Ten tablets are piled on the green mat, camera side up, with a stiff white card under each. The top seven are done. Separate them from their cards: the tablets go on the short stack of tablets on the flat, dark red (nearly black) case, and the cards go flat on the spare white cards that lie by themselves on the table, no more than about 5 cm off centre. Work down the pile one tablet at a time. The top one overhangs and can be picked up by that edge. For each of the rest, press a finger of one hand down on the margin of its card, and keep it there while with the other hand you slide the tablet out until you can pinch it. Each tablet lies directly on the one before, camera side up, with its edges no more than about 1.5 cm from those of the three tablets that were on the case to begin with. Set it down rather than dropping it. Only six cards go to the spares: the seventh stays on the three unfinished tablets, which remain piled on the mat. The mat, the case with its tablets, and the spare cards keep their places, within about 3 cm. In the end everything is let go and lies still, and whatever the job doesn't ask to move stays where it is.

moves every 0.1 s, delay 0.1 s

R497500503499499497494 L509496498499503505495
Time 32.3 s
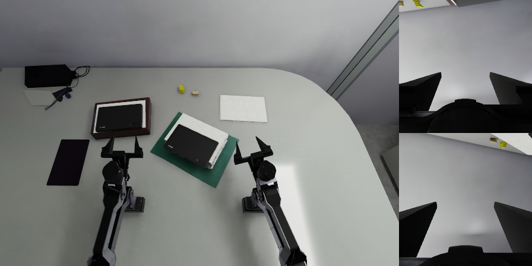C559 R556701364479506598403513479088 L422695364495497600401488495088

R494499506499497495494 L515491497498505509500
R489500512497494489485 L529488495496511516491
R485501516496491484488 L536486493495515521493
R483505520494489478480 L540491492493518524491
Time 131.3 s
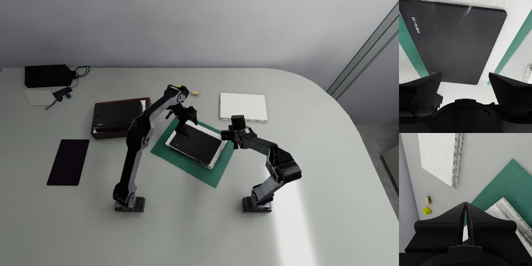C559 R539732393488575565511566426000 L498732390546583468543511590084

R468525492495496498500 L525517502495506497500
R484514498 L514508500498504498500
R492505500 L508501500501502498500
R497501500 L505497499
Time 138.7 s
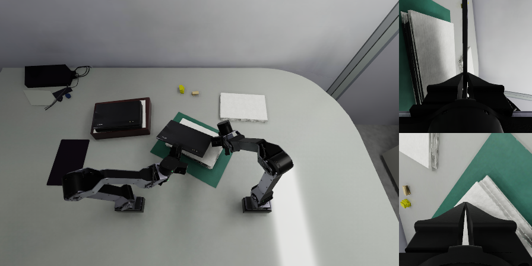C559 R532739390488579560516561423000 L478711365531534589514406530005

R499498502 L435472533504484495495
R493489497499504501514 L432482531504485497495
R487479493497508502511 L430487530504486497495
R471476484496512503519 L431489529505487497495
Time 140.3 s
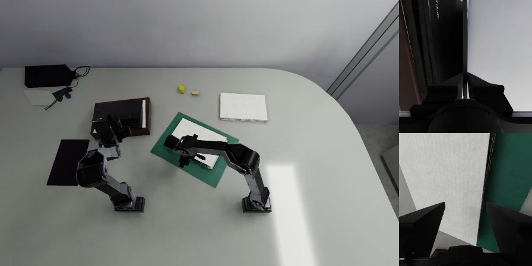C559 R493737366506590543457541420062 L399715402487531594494405530005

R500501497 L490488502504498501495
R500502497 L491488502504498502495
R500502497 L490488502504498502495
R500502498 L494489503504499501495
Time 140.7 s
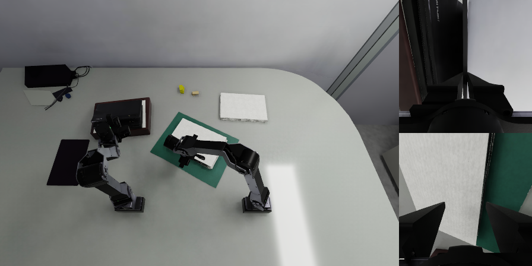C559 R492737366506590543457541420062 L397715402486530594494405530005

L496490502503499501495
L498493502
L499495501
L500498500
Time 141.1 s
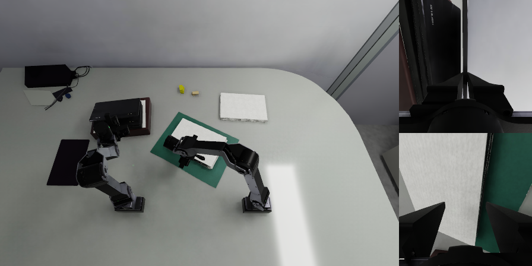C559 R492737365507590543458541419062 L397713402485528595494404528005

hold
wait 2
R500511500 L500506500
R499522500 L500514499
R500526499 L500517498497500499514
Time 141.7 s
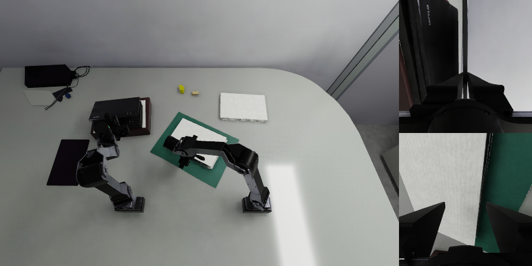C559 R492740366506590543457541420062 L396713403485525596495403525005

R502525498 L500517497493500499506
R501517499 L500515497488500498509
R500512499 L501517496483500497500
R498506495 L501516496481500497509
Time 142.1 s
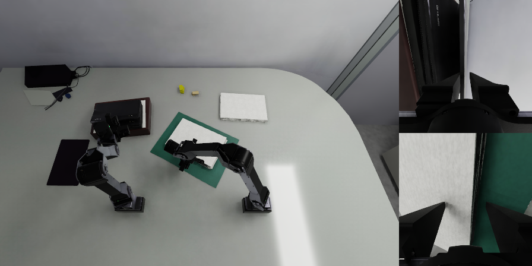C559 R492747365507590543458541419063 L396717402485537592493407536018

R496505491 L501516496480500497506
R493505484 L503517496481501497506
R492505481 L504515496483501497500
R493504483 L505512492489501498500
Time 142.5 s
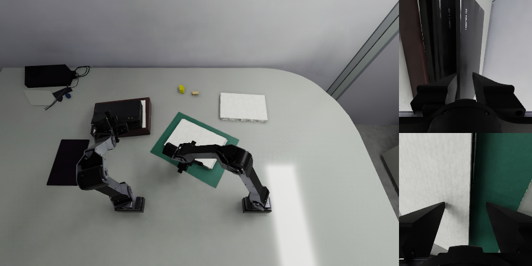C559 R489747362506590544456542421064 L395720401487555582490417554026

R495504486 L506510487494501499500
R498502491 L508511479495501499500
R499501495 L509514474495501499500
R502498500505500496491 L507509475495501499500
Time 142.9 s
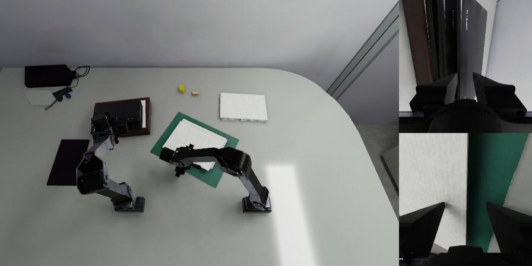C559 R488747358506590544457542420064 L397719397486556582490417555027

R504497503512500493491 L505504478495500498500
R504499504518499490482 L504500480494500498500
R504500506521500488486 L505497482493500498500
R503502506520500488482 L504498485493501498500
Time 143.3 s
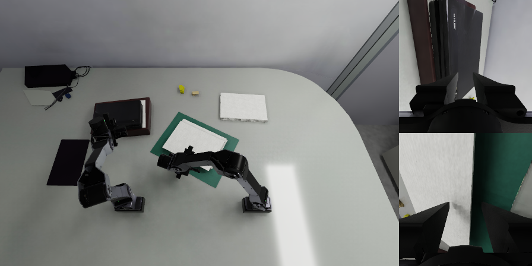C559 R490745360517576563463564433043 L398713392486555582490417554027

R503502505519499488488 L503499489495501498500
R501494503517499491482 L503507491494500498500
R500489499514500492487 L503514492493500498500
R499483500514500492485 L503517493493500498500
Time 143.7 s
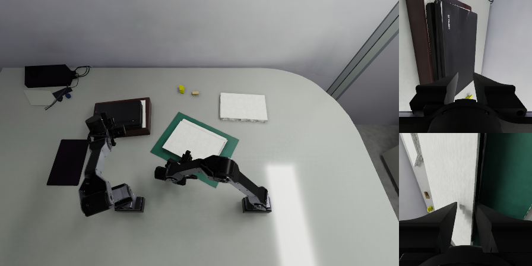C559 R491743362527555579473583451020 L398708391486554583491416554027

R498480501516499491491 L504517493493501498500
R499480502517499490486 L504517493493501498500
R500481502517500490489 L504517493494500498500
R499483502509500494500 L503512495496500499500
